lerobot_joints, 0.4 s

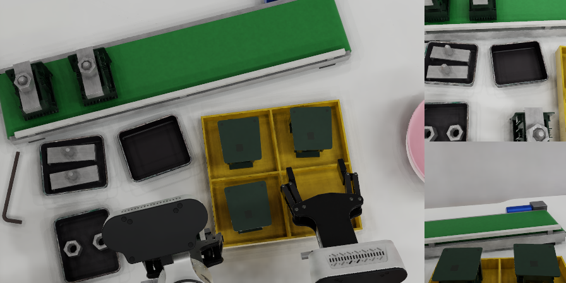R joints -4 120 -172 -70 -72 69 121, 307 -138 55, 89 -6 -46, -6 -100 1, 61. L joints -60 -111 161 108 -27 -91 -113, 255 54 96, 39 0 -92, -1 -100 0, 62. Camera 166 35 950, 23 -5 -97, -22 -97 0
{"right_j1.pos": -3.8, "right_j2.pos": 120.5, "right_j3.pos": -171.6, "right_j4.pos": -70.2, "right_j5.pos": -72.3, "right_j6.pos": 69.3, "right_j7.pos": 120.7, "right_grip.pos": 99, "left_j1.pos": -59.6, "left_j2.pos": -111.1, "left_j3.pos": 161.0, "left_j4.pos": 107.5, "left_j5.pos": -27.2, "left_j6.pos": -91.5, "left_j7.pos": -113.3, "left_grip.pos": 99}

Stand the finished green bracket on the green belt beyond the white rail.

{"right_j1.pos": -3.8, "right_j2.pos": 120.5, "right_j3.pos": -171.6, "right_j4.pos": -70.2, "right_j5.pos": -72.3, "right_j6.pos": 69.3, "right_j7.pos": 120.7, "right_grip.pos": 100, "left_j1.pos": -53.5, "left_j2.pos": -114.5, "left_j3.pos": 166.1, "left_j4.pos": 97.3, "left_j5.pos": -16.4, "left_j6.pos": -84.7, "left_j7.pos": -111.4, "left_grip.pos": 100}
